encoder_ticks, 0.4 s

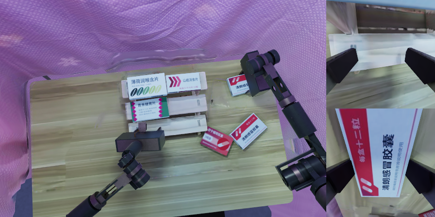R joints -49 94 -113 46 11 -85 -80, 623 -339 20, 2 0 -100, -99 -15 -2, 75. L joints -98 -95 146 -99 8 84 -54, 457 75 67, 38 -22 -90, -7 -97 21, 80. Camera 323 35 1099, 21 -2 -98, -10 -99 0
1487,3116,764,2575,2178,1084,1143,75,937,963,3710,920,2138,3007,1429,80

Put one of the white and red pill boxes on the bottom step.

1510,3124,761,2530,2185,1090,1138,73,940,965,3709,922,2136,3005,1430,80
